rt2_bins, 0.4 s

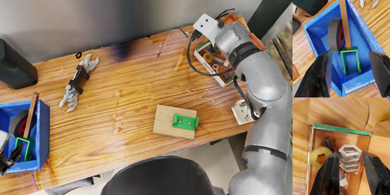R 396 -290 52, 37 -15 -92, 47 -82 32, 29. L 247 305 128, 61 -20 -77, -58 -78 -25, 46. Camera 87 15 698, 30 -8 -95, -27 -96 0

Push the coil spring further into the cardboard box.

0 129 128 128 127 126 129 178 128 128 128 128 128 128 109
